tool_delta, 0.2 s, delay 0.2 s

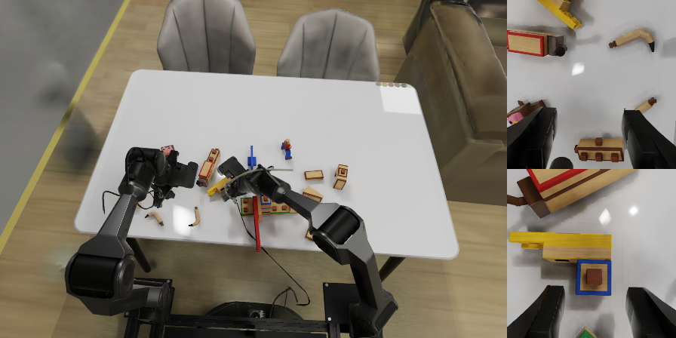R -56 904 468, -33 87 36, 74 0 67, 43. L -230 791 414, 3 97 24, -24 24 -94, 47. Camera 960, 0 86 51, 100 0 0

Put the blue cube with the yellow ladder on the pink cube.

R503499519500501500499 L500500500500500500501
